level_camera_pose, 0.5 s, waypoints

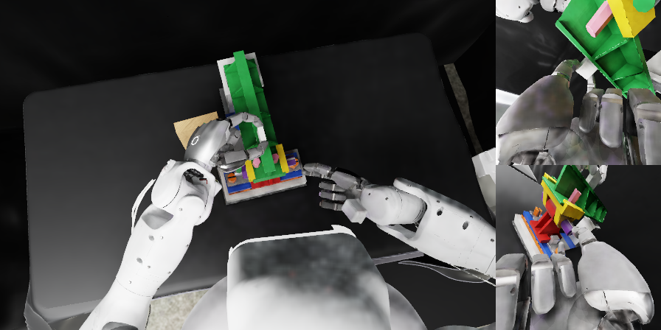R 137 933 208, -95 2 31, -1 -100 5, 32, tips -45 -75 196, -41 -116 196, -23 -78 94, -2 -80 88, 17 -86 79. L 29 827 261, 84 49 22, -25 0 97, 28, tips -53 78 190, -51 117 191, -27 82 91, -7 83 86, 12 89 76. Camera 1101, 0 97 23, 100 0 0
R534733302405502531499400505032t500500500i500500500m500500500r500500500l500500500 L507707315584549522475500597028t500500500i500500500m500500500r500500500l500500500

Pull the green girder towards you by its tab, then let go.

R534733302405502531499400505033i500501500 L508707314584550522475500597019i500501500
